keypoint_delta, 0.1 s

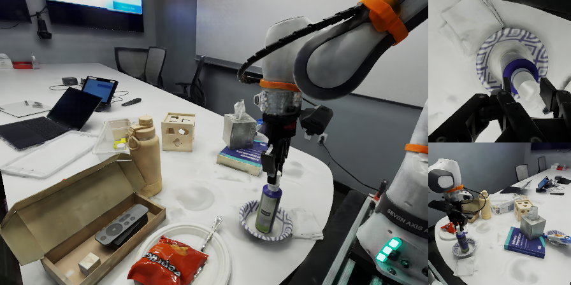R 177 305 441, 12 99 -8, -57 0 -82, 39. Camera 489, 3 45 89, 100 -7 0

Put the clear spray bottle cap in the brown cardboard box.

R503498500478501468522500532
